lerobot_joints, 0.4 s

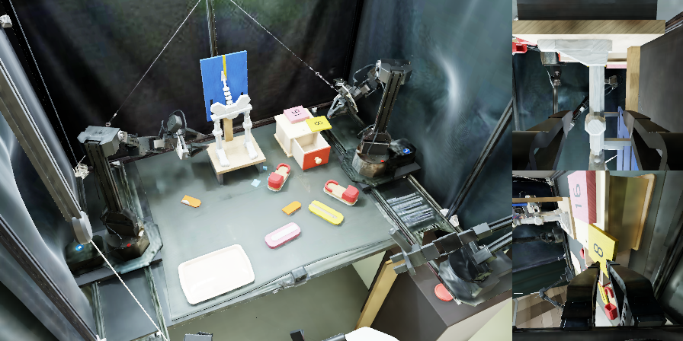R joints -120 -3 47 50 87 -52, 224 -406 140, 1 87 -50, 0 -50 -87, 7. L joints 61 4 43 -103 62 138, 242 120 168, -3 -98 -21, 100 -3 0, 52. Camera -826 349 1153, 63 -26 -73, -38 -92 0
{"right_j1.pos": -119.8, "right_j2.pos": -2.5, "right_j3.pos": 46.9, "right_j4.pos": 49.9, "right_j5.pos": 87.0, "right_j6.pos": -51.7, "right_grip.pos": 11, "left_j1.pos": 61.1, "left_j2.pos": 4.5, "left_j3.pos": 43.4, "left_j4.pos": -102.9, "left_j5.pos": 61.9, "left_j6.pos": 138.2, "left_grip.pos": 83}

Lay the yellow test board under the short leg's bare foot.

{"right_j1.pos": -126.9, "right_j2.pos": 10.3, "right_j3.pos": 45.5, "right_j4.pos": 50.9, "right_j5.pos": 94.1, "right_j6.pos": -62.4, "right_grip.pos": 33, "left_j1.pos": 61.1, "left_j2.pos": 4.5, "left_j3.pos": 43.4, "left_j4.pos": -102.9, "left_j5.pos": 61.9, "left_j6.pos": 138.2, "left_grip.pos": 82}
